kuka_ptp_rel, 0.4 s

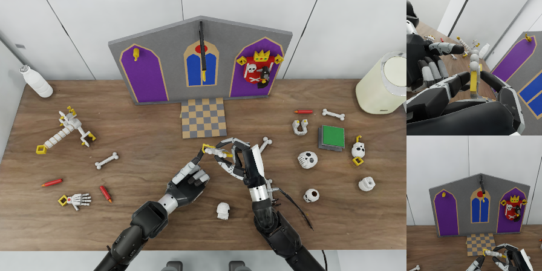R joints -7 -17 36 -2 -4 -9 -26, 421 -39 128, 25 97 -4, 81 -19 55, 14, tips -7 140 175, -5 174 171, -12 129 110, -34 125 105, -51 127 109. L joints -7 16 -34 -19 -105 4 40, 420 14 107, 66 -32 68, 64 -23 -73, 69, tips 58 109 171, 54 201 164, 41 131 105, 62 128 97, 78 128 96. Camera 149 0 849, 41 0 -91, -1 -100 0

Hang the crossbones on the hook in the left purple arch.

R: PTP_REL {A1 -0.08, A2 -0.10, A3 0.20, A4 0.00, A5 0.08, A6 0.01, A7 -0.19}
R: GRIP(0.0)
L: PTP_REL {A1 2.01, A2 -7.29, A3 -1.76, A4 -0.57, A5 6.66, A6 -6.09, A7 1.14}
L: GRIP(75.7)
